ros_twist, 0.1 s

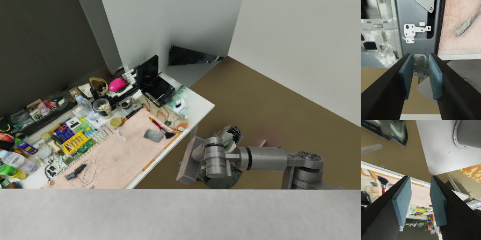R 305 -10 185, 9 29 -95, -95 31 1, 25. L 12 495 88, 3 2 -100, 73 -68 0, 21. Base. Camera 72 1 875, 56 0 -83, 0 -100 1

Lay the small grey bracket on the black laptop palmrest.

right_twist: {linear: {x: 0.000, y: 0.000, z: 0.000}, angular: {x: 0.00, y: 0.00, z: 0.00}}
right_gripper: {position: 0.026}
left_twist: {linear: {x: 0.030, y: 0.011, z: -0.034}, angular: {x: 0.04, y: -0.09, z: -0.05}}
left_gripper: {position: 0.017}
cmd_vel: {linear: {x: 0.000, y: 0.000}, angular: {z: 0.00}}
